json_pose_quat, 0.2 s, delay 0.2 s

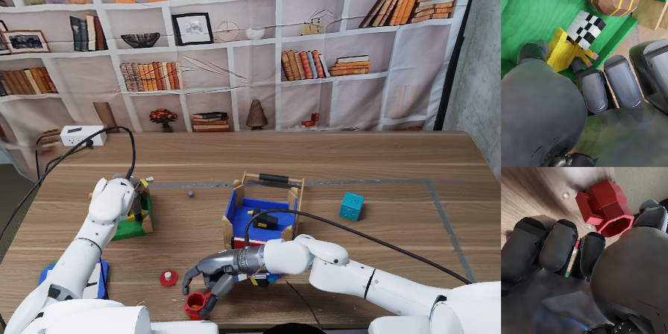R 332 162 52, -44 36 -82, -82 -54 20, 69, tips -70 -124 233, -68 -208 232, -28 -136 138, -7 -141 132, 7 -152 120. L 642 371 21, -9 28 -96, 95 31 0, 37, tips -67 144 221, -66 190 221, -32 148 126, -15 158 120, 5 162 111. Camera -182 47 963, 73 -2 -68, -4 -100 -1
{"right": {"position": [0.332, 0.162, 0.052], "rotation": [0.047, -0.827, 0.478, 0.293], "gripper": 0.069, "thumb": [-0.070, -0.124, 0.233], "index": [-0.068, -0.208, 0.232], "middle": [-0.028, -0.136, 0.138], "ring": [-0.007, -0.141, 0.132], "little": [0.007, -0.152, 0.120]}, "left": {"position": [0.642, 0.371, 0.021], "rotation": [0.119, -0.581, -0.800, -0.089], "gripper": 0.037, "thumb": [-0.067, 0.144, 0.221], "index": [-0.066, 0.190, 0.221], "middle": [-0.032, 0.148, 0.126], "ring": [-0.015, 0.158, 0.120], "little": [0.005, 0.162, 0.111]}}

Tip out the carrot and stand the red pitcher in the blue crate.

{"right": {"position": [0.331, 0.162, 0.048], "rotation": [0.045, -0.826, 0.478, 0.296], "gripper": 0.019, "thumb": [-0.063, -0.139, 0.232], "index": [-0.064, -0.196, 0.232]}, "left": {"rotation": [0.118, -0.581, -0.800, -0.089], "gripper": 0.040, "thumb": [-0.066, 0.144, 0.221], "middle": [-0.032, 0.148, 0.125]}}
